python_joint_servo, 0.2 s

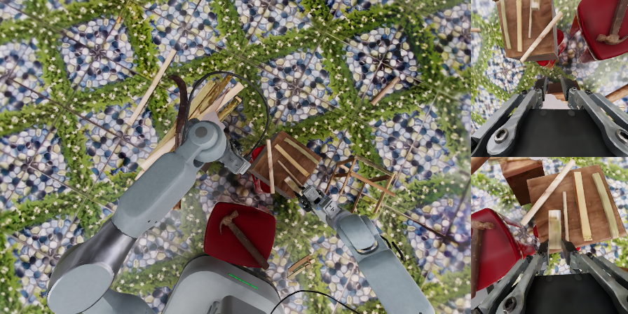R joints 44 62 -90 86 86 -38 -22, 551 10 431, 16 42 -90, 94 -35 0, 25. L joints -64 -44 107 -73 -43 -3 74, 557 287 540, 6 -28 -96, -96 23 -12, 28. Camera 509 282 1317, 6 2 -100, 44 -90 1
right.servo_j([0.764, 1.076, -1.579, 1.508, 1.494, -0.668, -0.387])
right.gripper.move(0.025)
left.servo_j([-1.124, -0.771, 1.862, -1.282, -0.745, -0.045, 1.284])
left.gripper.move(0.028)

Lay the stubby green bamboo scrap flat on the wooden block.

right.servo_j([0.764, 1.174, -1.635, 1.431, 1.495, -0.623, -0.445])
right.gripper.move(0.014)
